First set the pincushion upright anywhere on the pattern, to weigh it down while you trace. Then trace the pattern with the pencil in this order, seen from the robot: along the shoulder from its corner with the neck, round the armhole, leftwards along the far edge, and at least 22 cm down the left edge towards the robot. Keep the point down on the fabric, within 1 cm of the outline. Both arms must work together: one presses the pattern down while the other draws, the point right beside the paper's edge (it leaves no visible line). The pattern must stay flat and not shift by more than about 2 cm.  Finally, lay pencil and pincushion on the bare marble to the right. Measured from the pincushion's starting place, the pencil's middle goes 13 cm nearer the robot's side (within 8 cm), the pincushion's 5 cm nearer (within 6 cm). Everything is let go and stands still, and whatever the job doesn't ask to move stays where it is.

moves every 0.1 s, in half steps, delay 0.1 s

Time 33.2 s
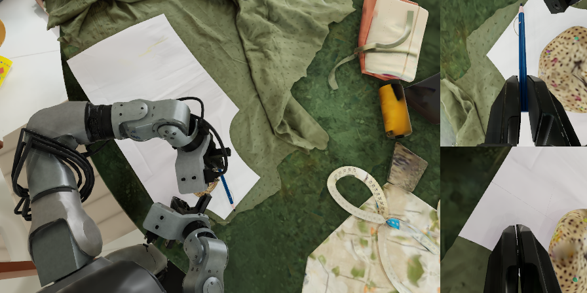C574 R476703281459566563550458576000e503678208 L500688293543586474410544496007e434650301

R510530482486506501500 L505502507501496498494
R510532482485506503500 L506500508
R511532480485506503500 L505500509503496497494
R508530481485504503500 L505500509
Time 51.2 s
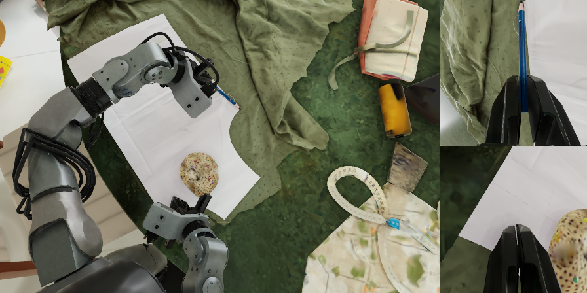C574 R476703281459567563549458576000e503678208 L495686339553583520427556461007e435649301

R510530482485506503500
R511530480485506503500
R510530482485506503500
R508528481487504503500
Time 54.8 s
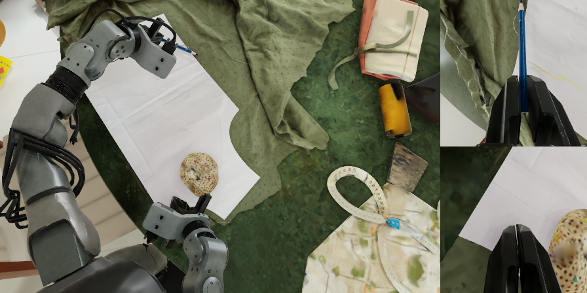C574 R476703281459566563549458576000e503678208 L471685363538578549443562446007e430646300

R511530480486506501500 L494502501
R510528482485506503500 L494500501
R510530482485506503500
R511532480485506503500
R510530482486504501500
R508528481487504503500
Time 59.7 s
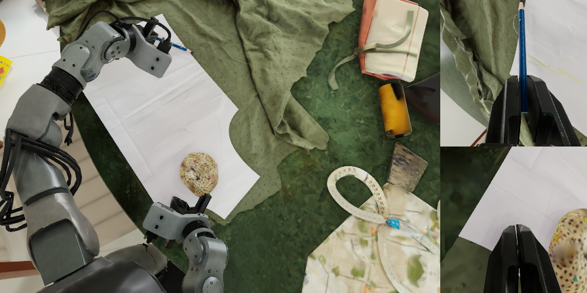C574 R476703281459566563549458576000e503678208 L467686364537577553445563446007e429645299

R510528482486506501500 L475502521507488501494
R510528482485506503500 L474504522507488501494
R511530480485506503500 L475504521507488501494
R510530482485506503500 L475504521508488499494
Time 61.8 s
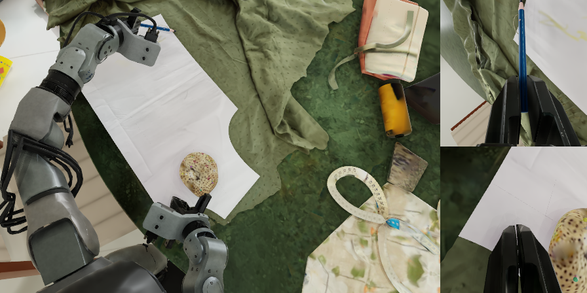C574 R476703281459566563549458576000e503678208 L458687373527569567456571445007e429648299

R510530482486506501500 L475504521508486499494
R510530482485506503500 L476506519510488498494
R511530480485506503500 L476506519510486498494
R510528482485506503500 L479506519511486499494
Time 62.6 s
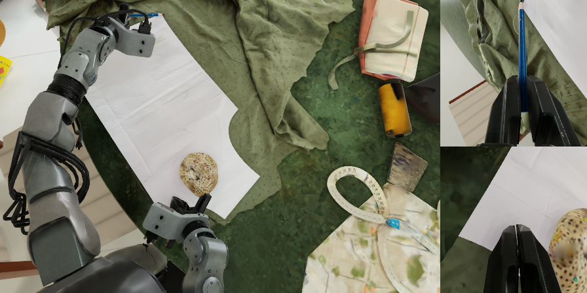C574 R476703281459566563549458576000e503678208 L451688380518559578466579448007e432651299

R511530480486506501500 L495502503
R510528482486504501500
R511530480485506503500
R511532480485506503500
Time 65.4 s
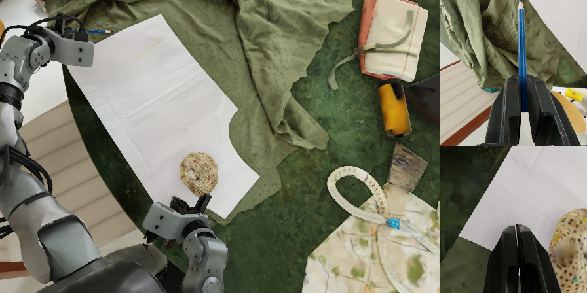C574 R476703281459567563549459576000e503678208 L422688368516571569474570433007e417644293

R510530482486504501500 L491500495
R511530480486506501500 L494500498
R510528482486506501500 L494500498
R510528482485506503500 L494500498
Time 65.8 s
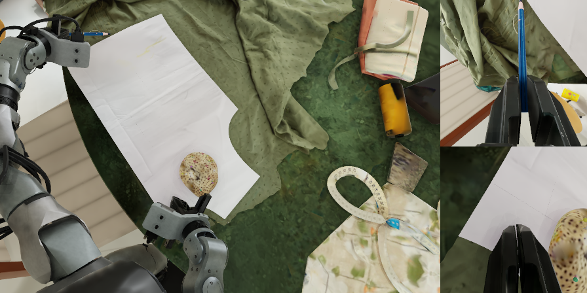C574 R476703281459566563549458576000e503678208 L421688368516572568475569432007e416644292

R511532480485506503500 L494502498
R511530480485506503500 L497500497
R510530482486504501500
R511530480486506501500
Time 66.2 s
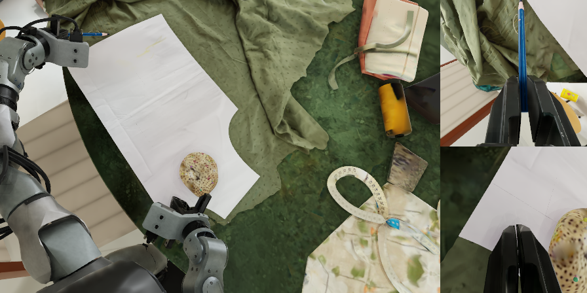C574 R476703281459567563550459576000e503678208 L420688367516572567476569432007e416644292

R511530480486506501500
R510528482487504503500
R511532480485506503500 L495502496
R511530480485506503500 L491502492500498500495
R511530480485506503500 L480502486497498500495
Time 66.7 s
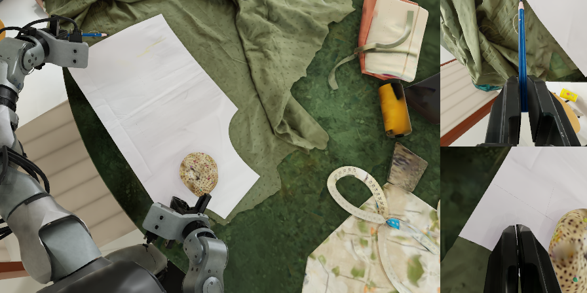C574 R476703281459566563549458576000e503678208 L420688367516572568476569432007e416643292

R511530480485506503500 L473502483496496499495
R511530480485506503500 L467500480
R511530480485506503500 L463500479496496499495
R511530480485506503500 L465500479
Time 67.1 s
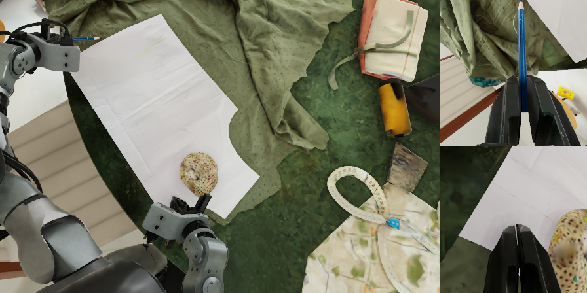C574 R476703281459566563549458576000e503678208 L415688364515573567478569431007e413642289

R511530480485506503500 L465500476496496499495
R511530480485506503500 L464498475496496499495
R511532480485506503500 L466500475
R511532480485506503500 L468500476496498499495
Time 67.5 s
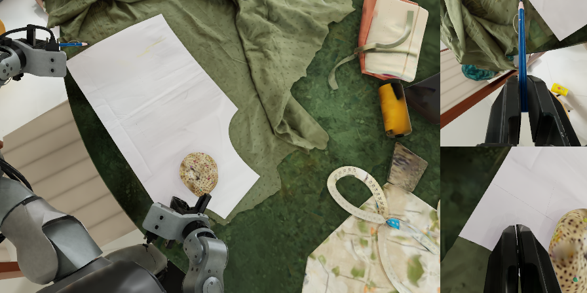C574 R476703281459566563549458576000e503678208 L409688360515574566480567429007e410641287

R511530480486506501500 L465498476494496501495
R511530480486506501500 L464498475496494502495
R511530480485506503500 L462498474497494500495
R511532480485506503500 L473500480
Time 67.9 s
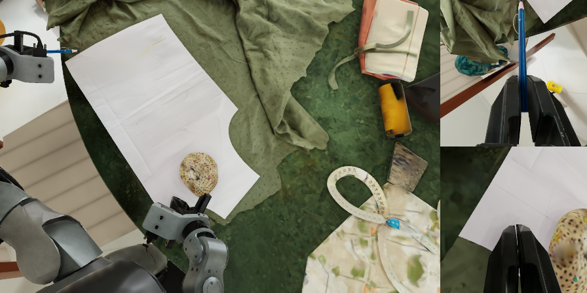C574 R476703281459566563549458576000e503678208 L403687356513576564482565427007e408641285

R511532480485506503500 L477500484497498500495
R511530480485506503500 L483498489
R511530480485506503500 L487496494
R506514489492504501500 L490486497
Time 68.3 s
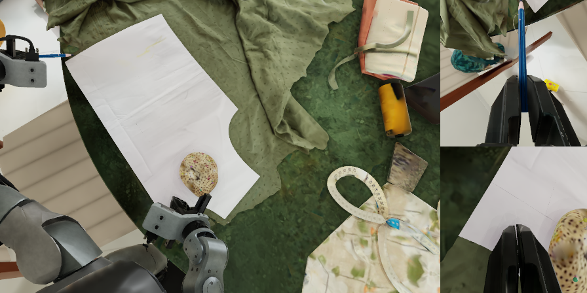C574 R476703281459566563549458576000e503678208 L401687354513576563482564426007e407640283

R502500501500502500500 L493476496
R501484496497500503500 L503462497498500496495
R498468490496498507500 L517452504498504490495
R515456489491504521540 L564474501492514478495
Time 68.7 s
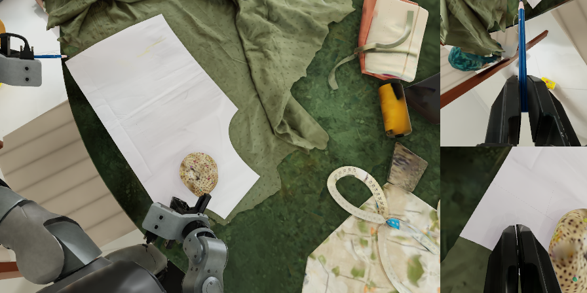C574 R476702280458568560548461578000e504677209 L401683353514579560482562423007e407639283

R532450493489512532540 L609500497487522466495
R545458496485518537540 L639520485479528459495
R552462499485522537540 L646522478475532461495
R559474507485526534538 L642524467471532469495
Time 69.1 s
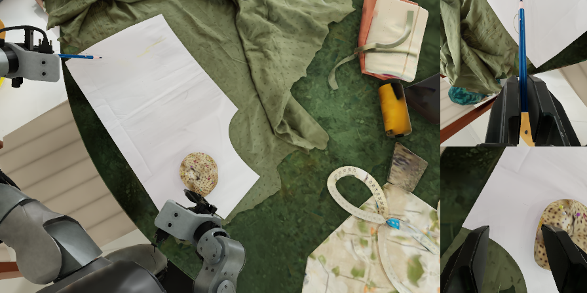C574 R483694279451564559562478575067e506676210 L426684351543578545483556419007e410641286

R562484513483530533522 L640524460470534470495
R558492514483530530507 L640526450468534473495
R555494515484530526500 L637524444468534476495
R547498513487526523500 L626524438470532483495
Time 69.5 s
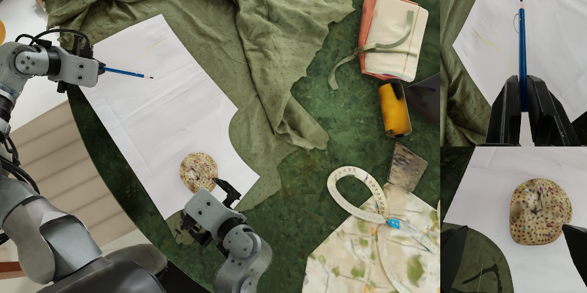C574 R491692281451562562575492566081e507675211 L448687344562575523475546415007e413644289

R538498511489522520500 L620520436470530486495
R522500505494512513500 L598516441476526491495
R512498502496506507500 L580512450479522493495e520518514
R504498501 L543510470488512498495e511514506
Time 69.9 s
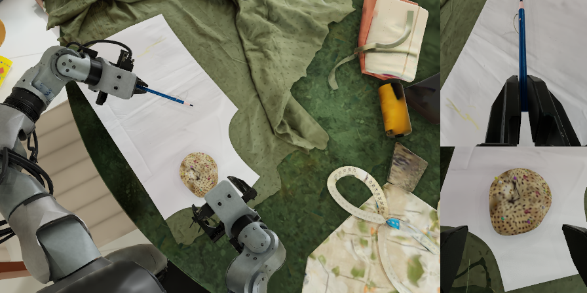C574 R495692283453562563580501560081e508674213 L466690334570572500464535414007e417646292

R504498501 L519504487496506499495
L498506496
hold
hold
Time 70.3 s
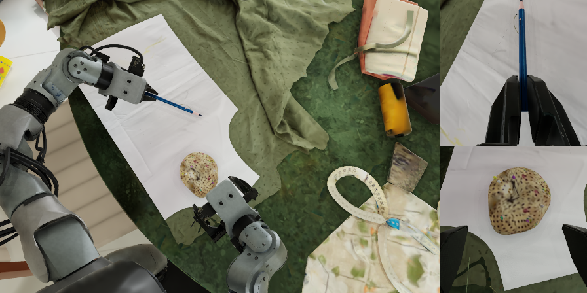C574 R496692283452561563581502559081e508674213 L468691332570572497462533413007e418648293

L503498503
L503498503
hold
hold
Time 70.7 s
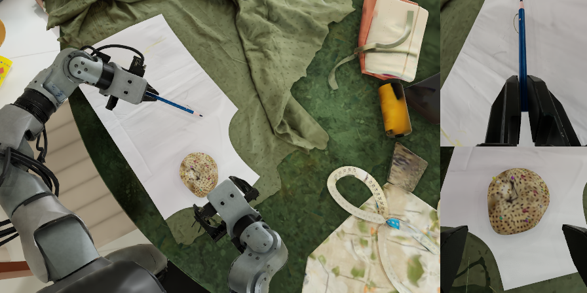C574 R496692283452561563581502559081e507673214 L469691332570572497462533414007e418648293

hold
R491508514498502499500
R484516526495504496500
R478530539492506494500
R477542543491506492500
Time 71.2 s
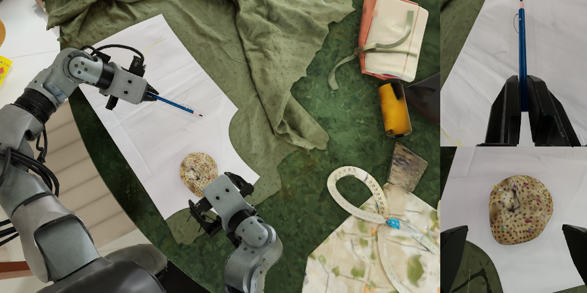C574 R492693287452562562581503559081e505673217 L469690332570572497462534414007e418648293

R480544540492506494500
R482544534495504493500
R488534524497502495500
R490528518
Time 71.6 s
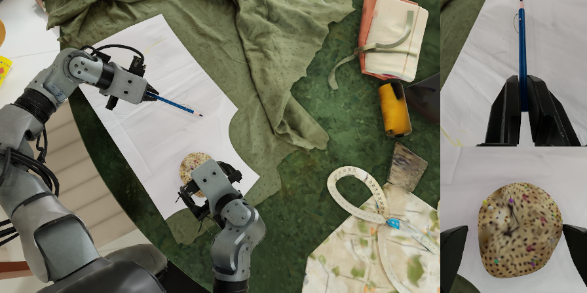C574 R489699293455565561582504556081e502672222 L469690332570572497462534414007e418648293

R495518509
R496508505
R499502502503500497474
R499500502503500497474
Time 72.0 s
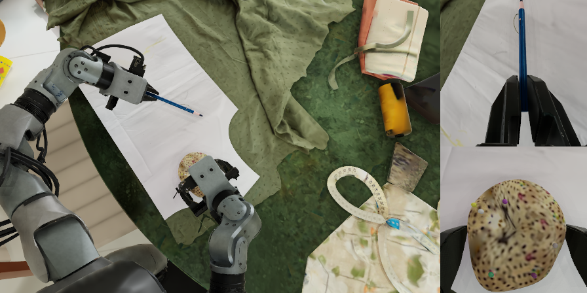C574 R488701294456566561583504556074e501671223 L469690332570572497462534414007e418648293

R499500502503500497482
R499500502501500498484
R497502500501500498484
R498502499500500500484
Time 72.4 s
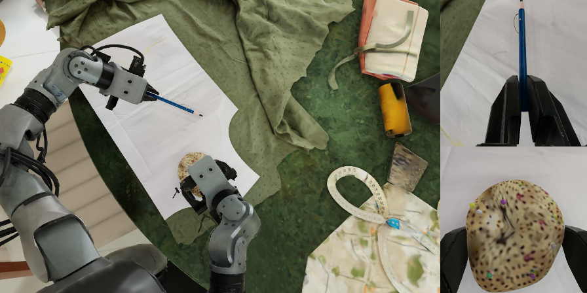C574 R488701294456565562583503556072e501672223 L469690332570572497462534414007e418648293

hold
hold
R500478500
R500454500
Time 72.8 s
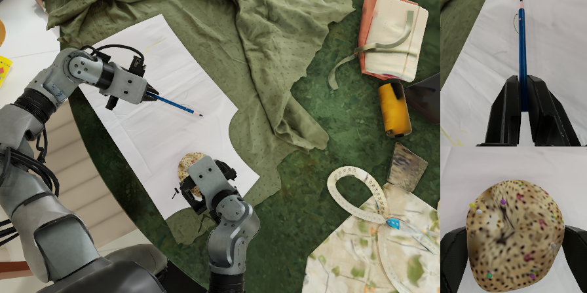C574 R488701294456565562583502556072e501671223 L469690332570572497462534414007e418648293

R500460500
R503478500
R503494500
R504496501
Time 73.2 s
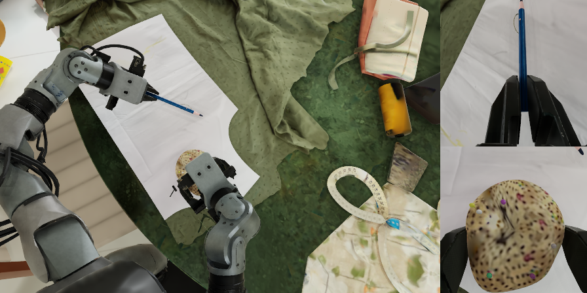C574 R487696294456565562583503556072e501670224 L469690332570572497462534414007e418648293

R504498501
R504496501
R504498501
hold
hold
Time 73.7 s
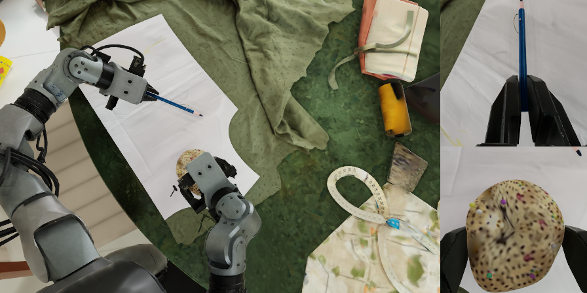C574 R488696295456565562583502556072e502670223 L469690332570572497462534414007e418648293

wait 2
R525498489500502500490
R549496478500504500490
R580490463501510498490
R594488453502512501490
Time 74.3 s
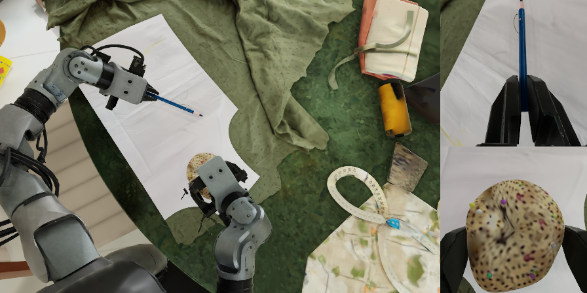C574 R497696291460567563585501553072e506671220 L469690332570572497462534414007e418648293

R601490441503516503490
R600490435503516505490
R593492434505516504490
R586492436505516504490
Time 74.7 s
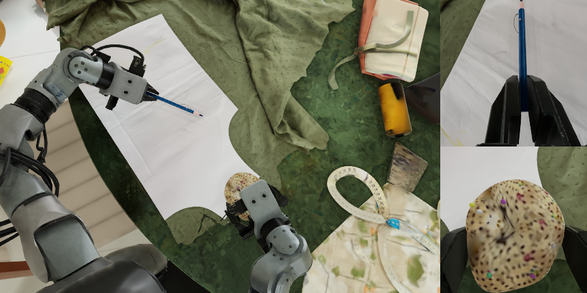C574 R516695279467567566590502543072e512671210 L469690332570572497462534414007e418648293

R572498441503516503490
R564500444503516503490
R554504451503516503490
R548506454503516503490
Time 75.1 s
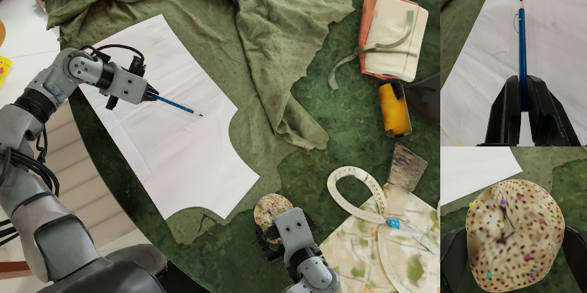C574 R529696269474567570594502533072e515672202 L469690332570572497462534414007e418648293

R530516470504510501490
R516526484503506500490
R508528494e499502486
R505526497e500500490
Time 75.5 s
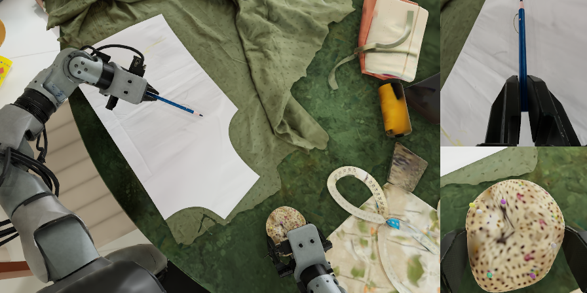C574 R532699265477566572596501529072e514672199 L469690332570572497462534414007e418648293

R500518497
R498510499
R500504497500502503514 L522502477494506501495
R500504497500502503511 L545506454487514500494
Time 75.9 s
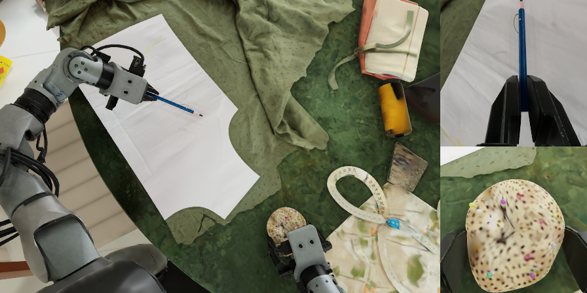C574 R533701265477566572596501530074e515672198 L469691332570572497462533414007e418648293

R504490480500502503508 L576510420478524498495
R510478466 L592510402474530494495
R516454446 L594510383470532496495
R519442436 L590510375471532497495
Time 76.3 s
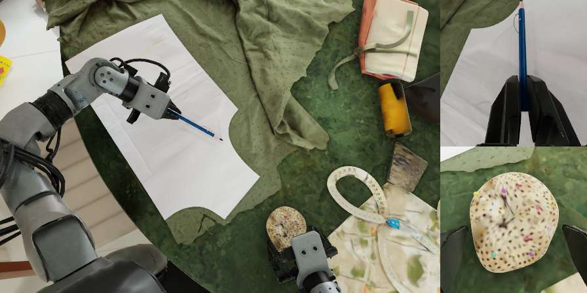C574 R534698260477566572596502529081e515671194 L485691317570567476448525418007e422650295

R531430450508506496500 L582512366472530500495
R538422477515510491500e520472470 L576512361472530500495e535546505
R538430492516512490500e519474480 L569510357473530501495e540554502
R535440498513510490500 L565510359477528502495
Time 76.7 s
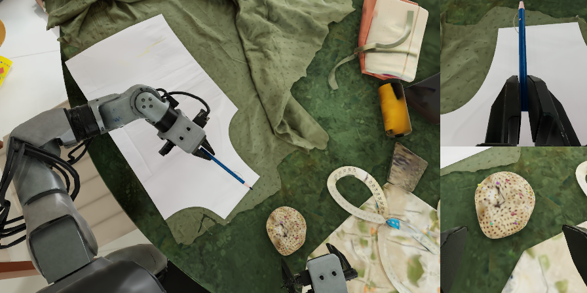C574 R540687254483563576597496525081e518668189 L500691293566558453435514426007e428656297

R520462501509506495500 L554514363483526504495
R514480499505504497500 L547518365485524506495
R507492498 L537522377491522508495
R507494498 L532524389494518511495
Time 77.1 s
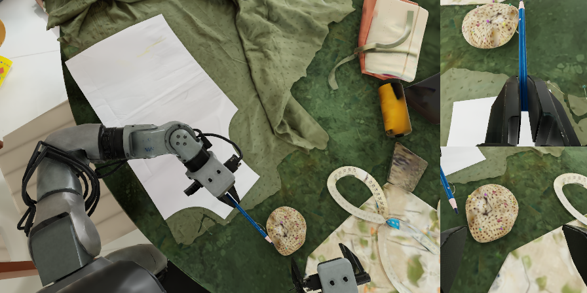C574 R542683254486561578597493523081e519666188 L511693270558553438425506435007e438664296

R505494497e506490489 L524526405497514510495
R505494497e506488489 L519526417498512509495
L512530442501510506495
L507534464502508504495
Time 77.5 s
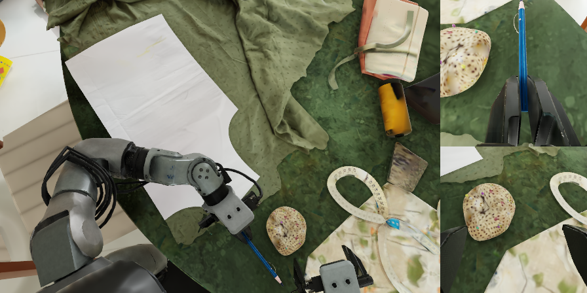C574 R543682254486560579597493522081e520665187 L515697256551554433420500440007e445670294

L503532484
L503524490e504518485
L502512491e502514488
L502502494
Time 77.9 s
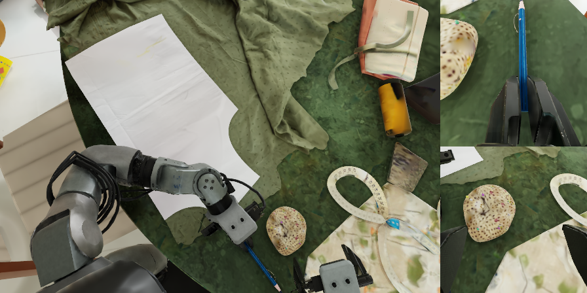C574 R543682254487560579597493522081e520665187 L515702254550555433420500440007e447672292

L500502500503500500516
L501502498502500501516
L500502497502500501512
hold
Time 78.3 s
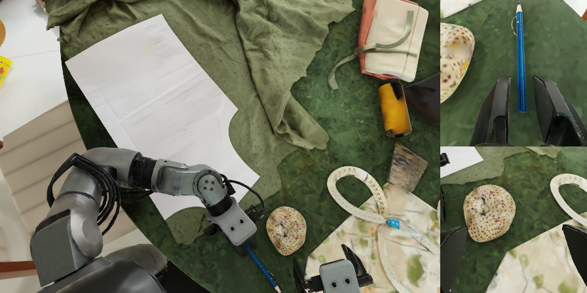C574 R543682254487560579597493522081e520665186 L515702254549554432419500441020e447673291

hold
hold
hold
L500484500
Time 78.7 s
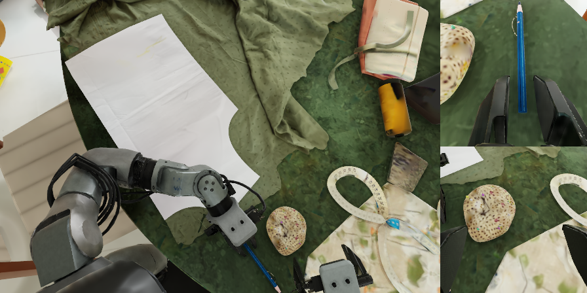C574 R543682254487560579597493522081e520665186 L515702254549555432419500441020e447672292

L500466500
L497440510500502497531
L499416514498504493531
L497412523496504492540
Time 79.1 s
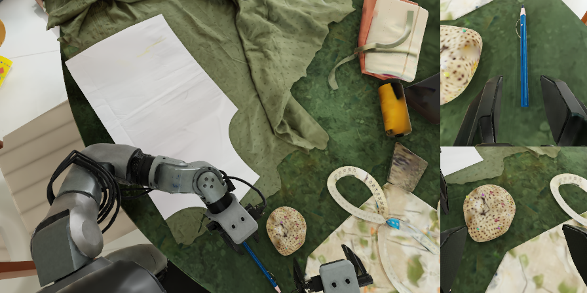C574 R543682254487560579597493522081e520665186 L515696257550557435420501440048e447670294

L495416525495506493534
L495430522495506493522
L499438517496506492507
Re504492495 L499460507495504493500
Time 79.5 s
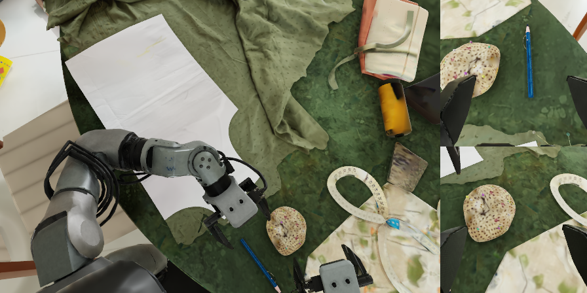C574 R543682254487560579597493522081e520665186 L514685262550556434420502441081e447665297

Re504492495 L500474500497504495500
L500486497
L500488497
L500488497
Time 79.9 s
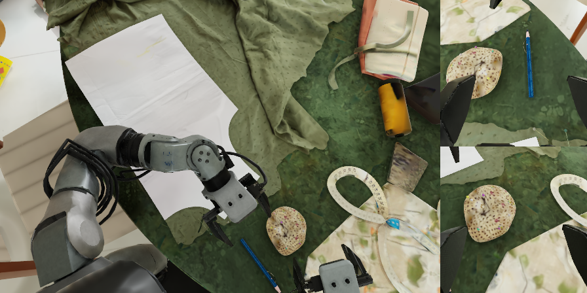C574 R543682254487560579597493522081e520664186 L514683263550555433419503441081e447664298

L500488497
L501490496
L500494497
L500496497
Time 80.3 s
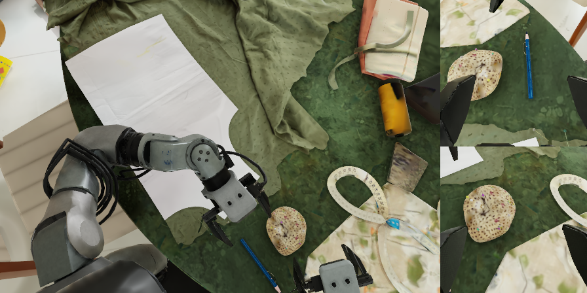C574 R543682254487560579597493522081e520664186 L514682262551554433419503442081e447664298

hold
hold
hold
hold
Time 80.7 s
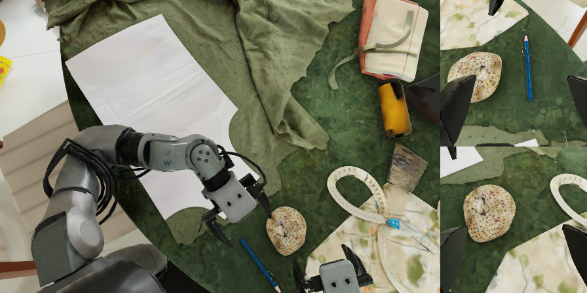C574 R543682254487560579597493522081e520664186 L514681262550554432419504442081e447664298

hold
hold
hold
hold
